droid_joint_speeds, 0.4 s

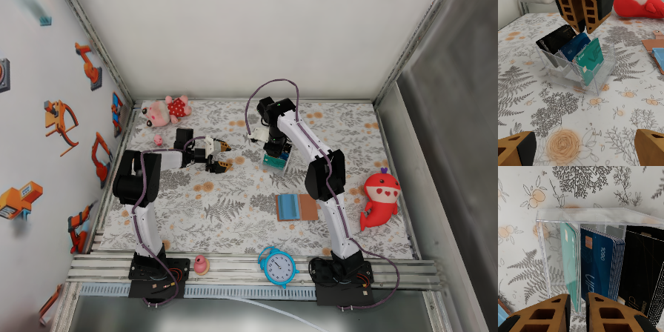R joints 28 138 134 -85 2 -42, 416 -92 95, 1 -2 -100, 93 -36 2, 10. L joints -9 119 64 6 68 50, 402 88 79, 11 -96 -26, -99 -11 -3, 65. Camera -118 -12 946, 48 2 -87, 2 -100 -1

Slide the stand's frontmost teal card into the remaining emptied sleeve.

[-0.01, 0.04, 0.05, -0.02, -0.01, -0.02, 0.88, 0.01, 0.05, 0.08, -0.08, 0.00, 0.05, 0.29]
